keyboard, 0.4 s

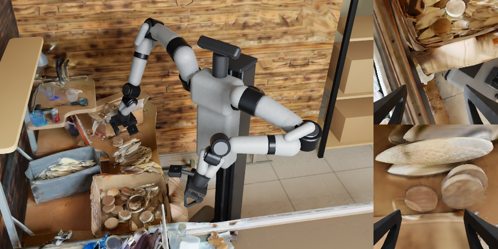R -307 1207 1709, -13 97 19, -82 0 -57, 69. L 6 1065 1105, -40 92 7, 14 -1 99, 64. Base. Camera 1267, 0 56 83, 100 0 0

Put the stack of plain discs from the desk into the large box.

R> a21 s33 k4 l2 z2
